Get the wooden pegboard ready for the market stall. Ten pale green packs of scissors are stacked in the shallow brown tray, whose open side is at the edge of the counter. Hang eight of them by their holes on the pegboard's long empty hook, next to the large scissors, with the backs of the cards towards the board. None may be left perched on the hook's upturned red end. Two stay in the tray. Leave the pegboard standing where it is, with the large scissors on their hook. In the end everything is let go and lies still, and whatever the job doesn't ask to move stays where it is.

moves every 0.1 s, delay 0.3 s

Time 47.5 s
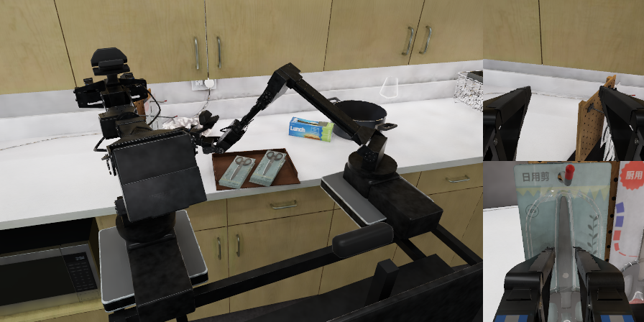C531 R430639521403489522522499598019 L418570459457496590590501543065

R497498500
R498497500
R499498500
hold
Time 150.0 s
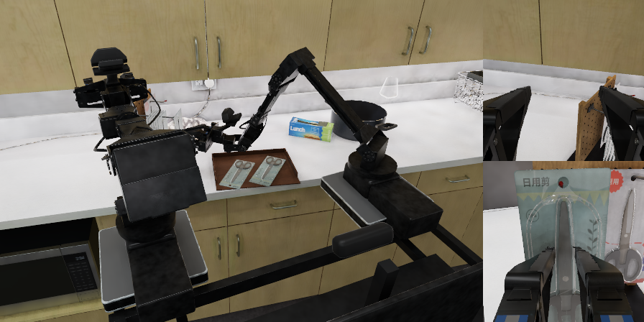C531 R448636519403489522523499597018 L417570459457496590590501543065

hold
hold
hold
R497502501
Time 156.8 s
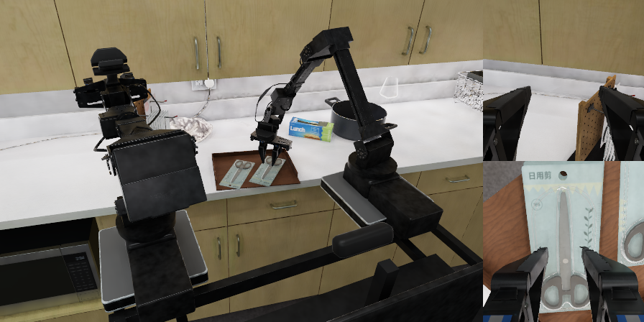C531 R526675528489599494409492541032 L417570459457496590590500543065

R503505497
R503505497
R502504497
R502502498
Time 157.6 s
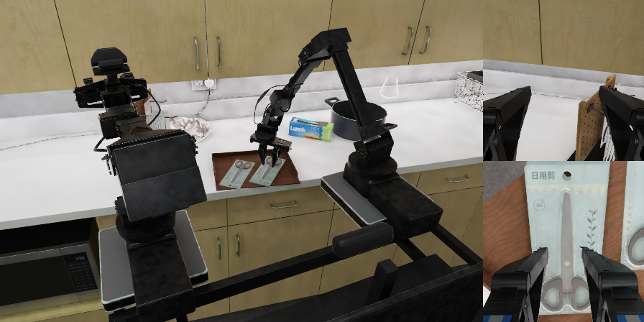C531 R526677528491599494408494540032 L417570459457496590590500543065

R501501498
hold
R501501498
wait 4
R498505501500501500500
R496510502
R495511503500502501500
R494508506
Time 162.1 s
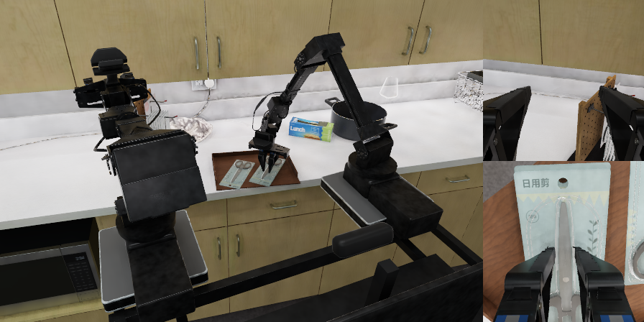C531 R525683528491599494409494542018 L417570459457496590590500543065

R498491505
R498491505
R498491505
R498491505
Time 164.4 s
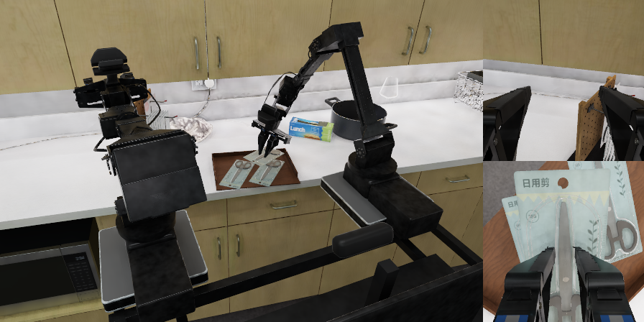C531 R519664526464592485422479559018 L417570459457496590590500543065

R479480495493509514500
R478481495493509514500
R477481496493509514500
R476482495493509514500
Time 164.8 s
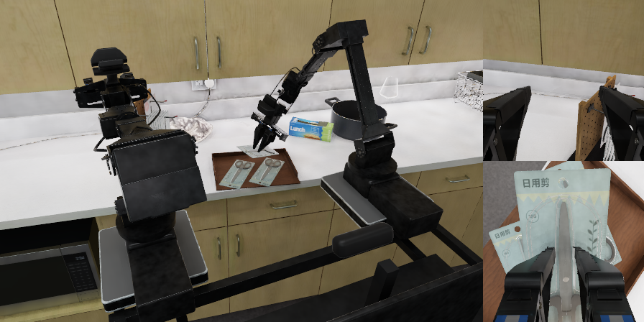C531 R513657525449584482432473568018 L417570459457496590590500543065

R474482495493509514500
R474483495492509514500
R471483493493508514500
R470484492493508514500
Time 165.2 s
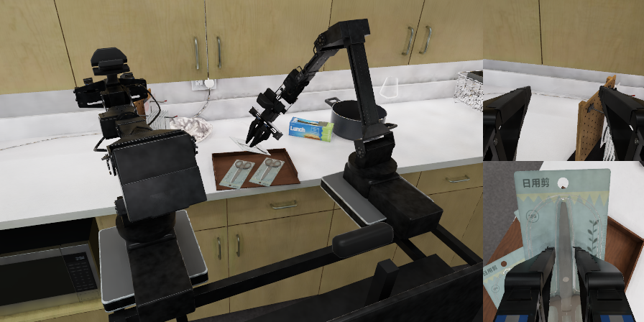C531 R506651523434573483445469578018 L417570459457496590590500543065

R469484492493508514500
R470485492492508514500
R471487493492508514500
R471490493492508514500
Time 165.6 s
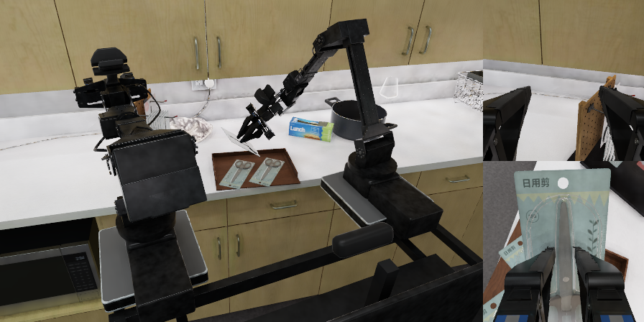C531 R497645522422560485459468585018 L417570459457496590590500543065

R471493492492509513500
R471495492491509513500
R471497492491508513500
R472497493491508513500
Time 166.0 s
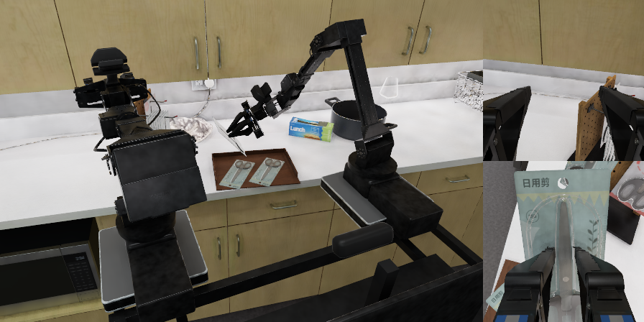C531 R487638520411545490473468591018 L417570459457496590590500543065

R473498493491508513500
R474499493491508513500
R475500494491509513500
R476501495492509513500
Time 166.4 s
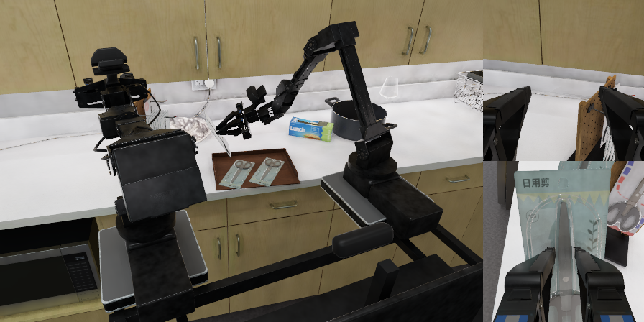C531 R479635519405532495486472595018 L417570459457496590590500543065

R476502495492508513500
R477502496492508513500
R478502498492508513500
R477500500493509513500
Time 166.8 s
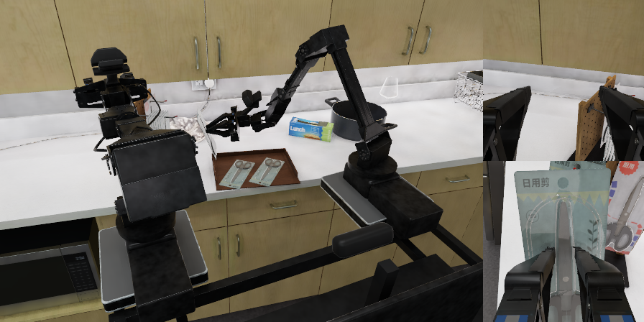C531 R471632518401516503500479598018 L417570459457496590590500543065

R480501501494508512500
R482501501494507512500
R484502501495506510500
R486503501496505508500
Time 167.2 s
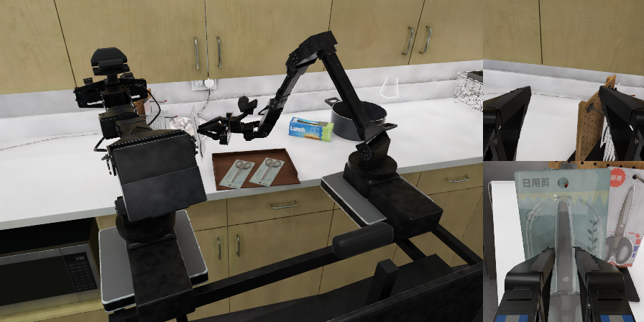C531 R463631517401500514514491599018 L417570459457496590590500543065

R485506501498503505500
R484508501499501503500
R487508501
R488508501
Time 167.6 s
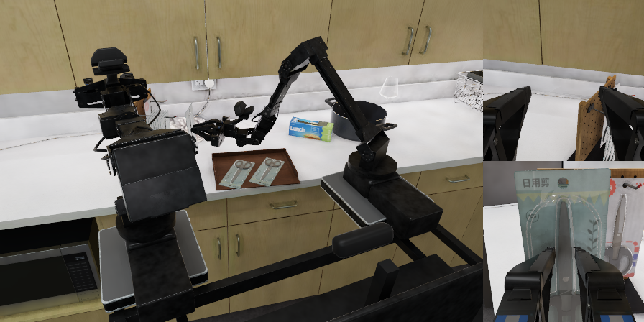C531 R459631517403491521522498598018 L417570459457496590590500543065

R489509500
R489508499
R489508499
R489508500
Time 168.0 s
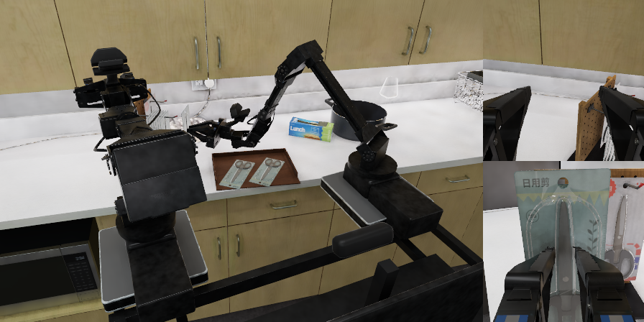C531 R455632518403489522523499597018 L417570459457496590590500543065

R490507500
R491508498
R491507499
R493506498
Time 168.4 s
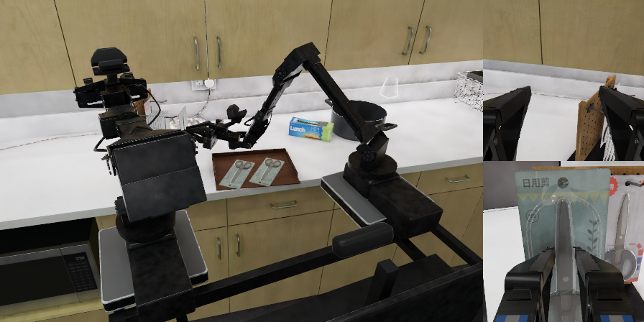C531 R453633519403489522523499597018 L417570459457496590590500543065

R495505499
R496505498
R496504498
R496504498
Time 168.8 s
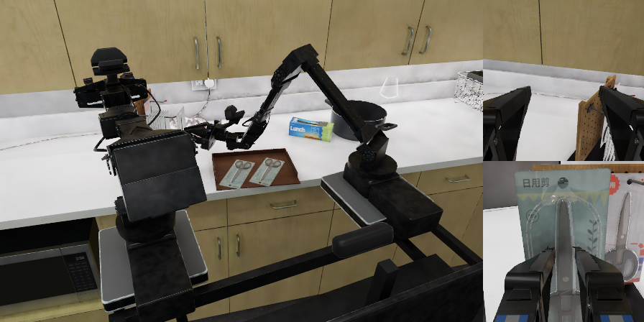C531 R451634519403489522523499597018 L417570459457496590590500543065

R496504498
R497503498
R498502499
hold
hold
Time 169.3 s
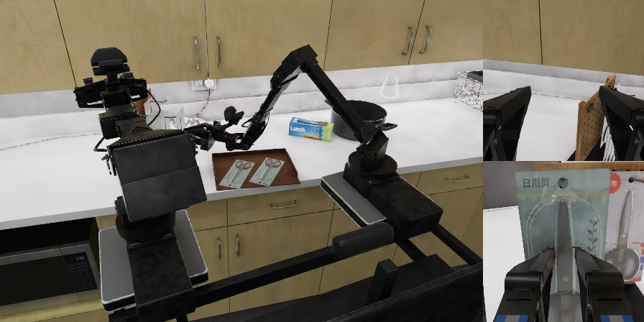C531 R451635519403489522523499597018 L417570459457496590590500543065

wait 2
R498501500
R495501501
R494502502
R494503501
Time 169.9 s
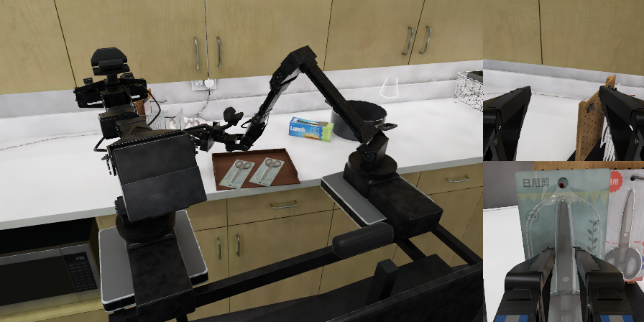C531 R450635518403489522522499597018 L417570459457496590590500543065

R494503501
R494503501
R495501501
R498500500
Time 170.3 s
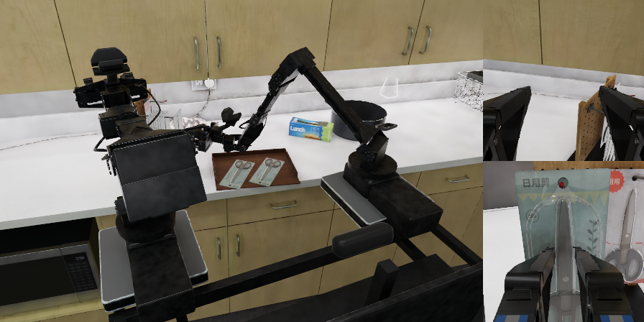C531 R448636519403489522522499597018 L417570459457496590590500543065

hold
hold
hold
R497502501
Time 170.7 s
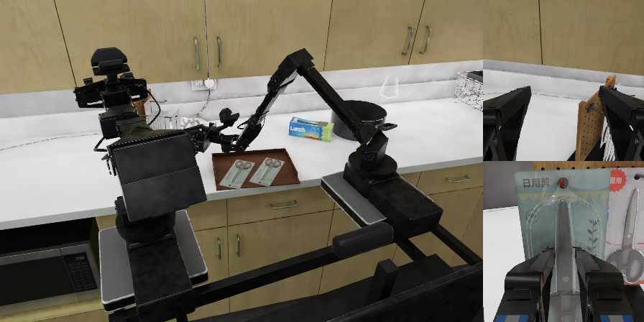C531 R447636519403489522522499598018 L417570459457496590590500543065

R494504501
R491503501
R489502502
R492502501
R493501502
R493500502
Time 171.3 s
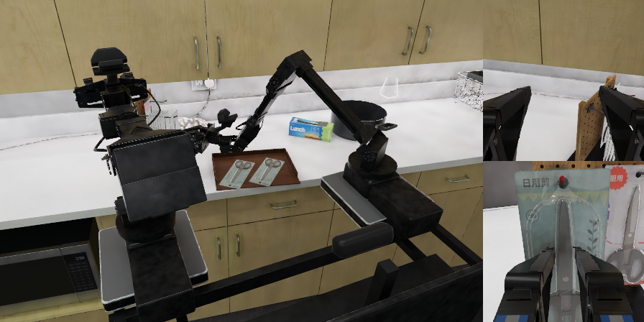C531 R445637519403489522522499597018 L417570459457496590590500543065

R491500502
R491499501
R491499501
R492499501
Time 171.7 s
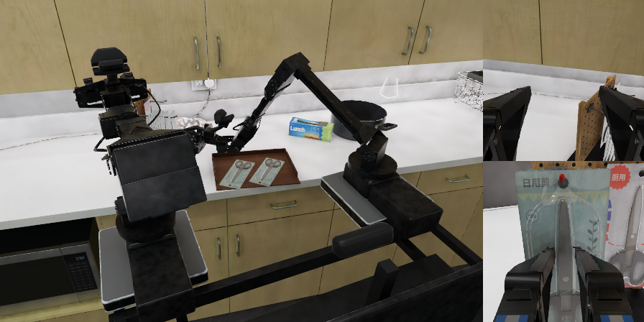C531 R442638520403489522522499597018 L417570459457496590590500543065

R495500502
R498499501
hold
R499498500
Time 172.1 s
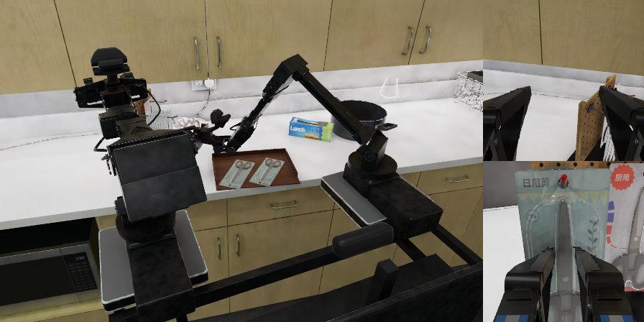C531 R440638520403489522522499597018 L417570459457496590590500543065

hold
R499498500
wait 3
R500500501500500500527
R500501501500500500527
R507501499500500500518
R513501498
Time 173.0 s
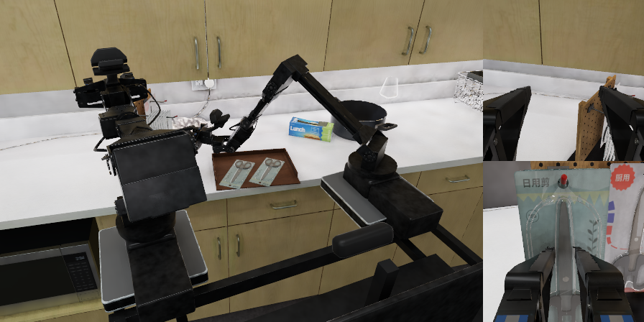C531 R439638520403489522522499597022 L417570459457496590590500543065

R522502496
R525499497
R525494500
R522492502
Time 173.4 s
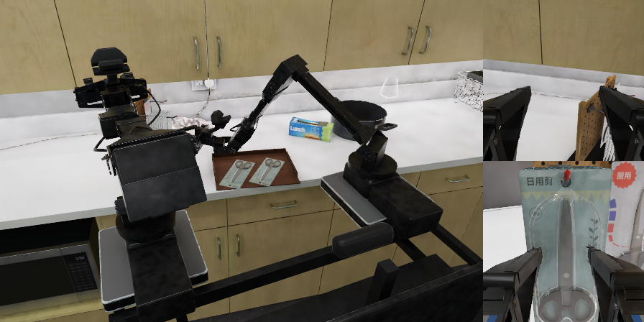C531 R441639519403490521522500598044 L417570459457496590590500543065

R518493500
R515493500
R513494500
R512493500
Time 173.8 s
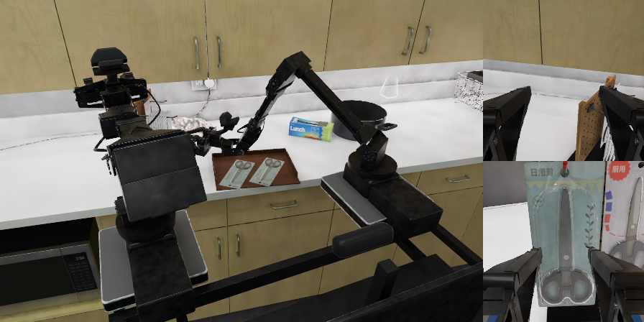C531 R447640518403490522522501598044 L417570459457496590590500543065

R513494501
R513494502
R511494502
R507493501
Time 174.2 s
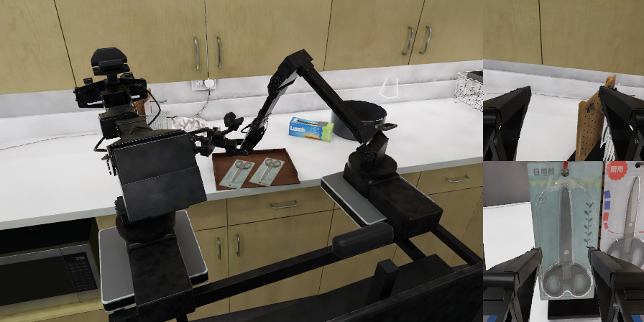C531 R451640517403490521521501598044 L417570459457496590590500543065

R505494501
R504495501
R504495502
R504495502
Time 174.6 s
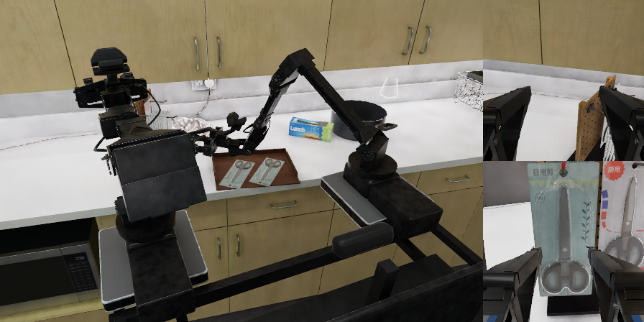C531 R453639517403490522522501598044 L417570459457496590590500543065

R503495502
R503497502
hold
hold
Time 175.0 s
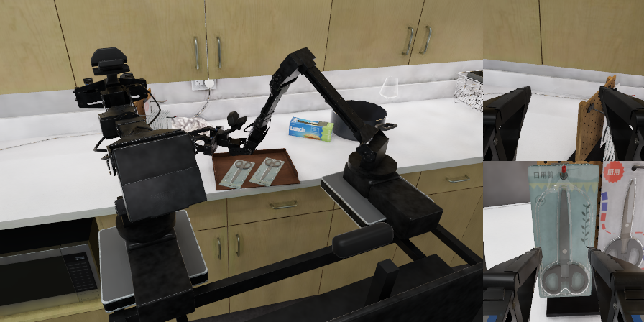C531 R453638517403489522522500598044 L417570459457496590590500543065

hold
hold
hold
hold
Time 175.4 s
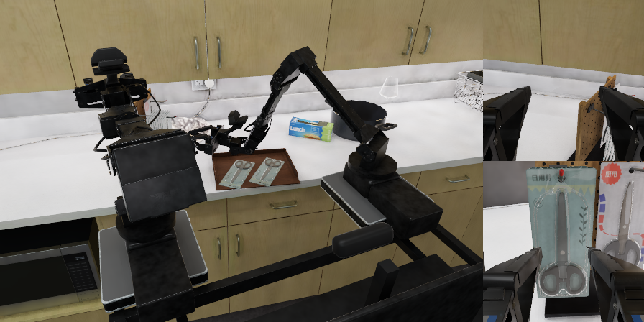C531 R454638517403489522522500598044 L417570459457496590590500543065

hold
hold
hold
hold
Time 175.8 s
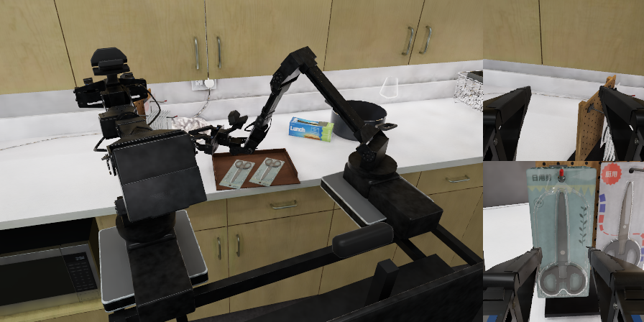C531 R454638517403489522522500598044 L417570459457496590590500543065

hold
hold
hold
hold
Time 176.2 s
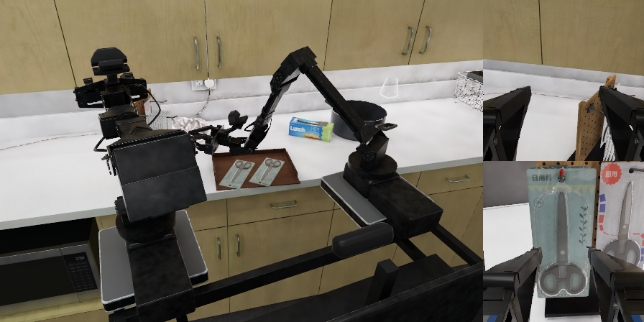C531 R454638517403489522522500598044 L417570459457496590590500543065

hold
hold
hold
hold
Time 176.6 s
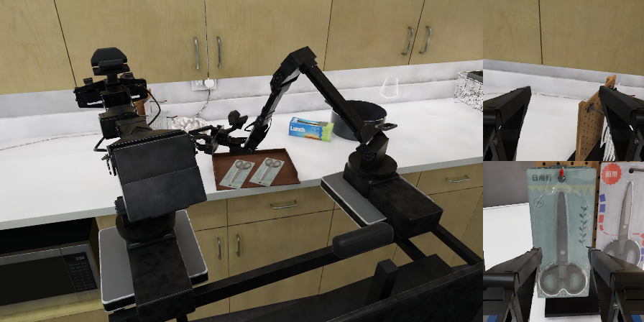C531 R454638517403489522522500598044 L417570459457496590590500543065

done
